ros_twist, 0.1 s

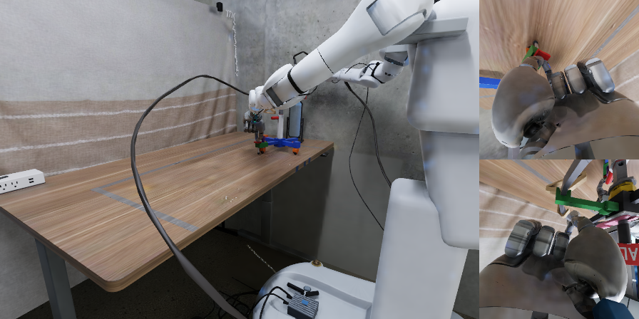R 584 -428 311, 22 44 -87, -96 -5 -27, 0, tips -41 -157 227, -41 -161 226, -20 -142 134, 1 -143 131, 21 -149 123. L 576 -231 70, 0 -1 -100, 86 -50 1, 0, tips -57 161 212, -58 167 214, -32 149 122, -11 151 120, 9 157 112. Camera -16 916 329, 50 -82 -27, -85 -52 0

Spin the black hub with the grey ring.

right_twist: {linear: {x: 0.002, y: -0.007, z: -0.036}, angular: {x: 0.00, y: 0.00, z: 0.00}}
right_gripper: {position: 0.000}
right_thumb: {thumb_x: 0.000, thumb_y: 0.000, thumb_z: 0.000}
right_index: {index_x: 0.000, index_y: 0.000, index_z: 0.000}
right_middle: {middle_x: 0.000, middle_y: 0.000, middle_z: 0.000}
right_ring: {ring_x: 0.000, ring_y: 0.000, ring_z: 0.000}
right_little: {little_x: 0.000, little_y: 0.000, little_z: 0.000}
left_twist: {linear: {x: 0.000, y: 0.000, z: 0.000}, angular: {x: 0.00, y: 0.00, z: 0.00}}
left_gripper: {position: 0.000}
left_thumb: {thumb_x: 0.000, thumb_y: 0.000, thumb_z: 0.000}
left_index: {index_x: 0.000, index_y: 0.000, index_z: 0.000}
left_middle: {middle_x: 0.000, middle_y: 0.000, middle_z: 0.000}
left_ring: {ring_x: 0.000, ring_y: 0.000, ring_z: 0.000}
left_little: {little_x: 0.000, little_y: 0.000, little_z: 0.000}
